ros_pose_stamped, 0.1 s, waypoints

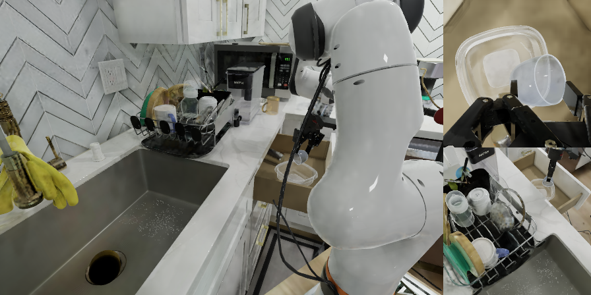R 451 -377 -42, 7 25 -97, 24 94 26, 55. Camera -103 368 426, 75 -47 -46, -53 -85 0
pose: {position: {x: 0.4513, y: -0.3768, z: -0.0418}, orientation: {x: 0.126, y: 0.983, z: 0.129, w: 0.018}}
gripper: {position: 0.0551}

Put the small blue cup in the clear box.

pose: {position: {x: 0.4648, y: -0.3864, z: -0.0742}, orientation: {x: 0.104, y: 0.984, z: 0.145, w: 0.015}}
gripper: {position: 0.0156}
